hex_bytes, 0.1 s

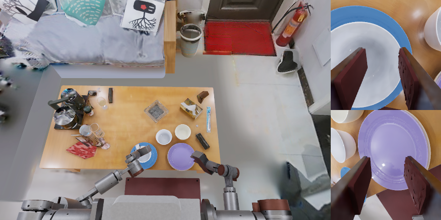R 172 1408 329, -41 81 41, 58 58 -58, 33. L -176 1429 392, 13 90 42, 89 -29 35, 30. Camera 1547, -1 90 44, 100 2 0

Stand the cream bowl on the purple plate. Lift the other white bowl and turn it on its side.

8D573089372A85D79C99D85E8CD8477C3810894A39
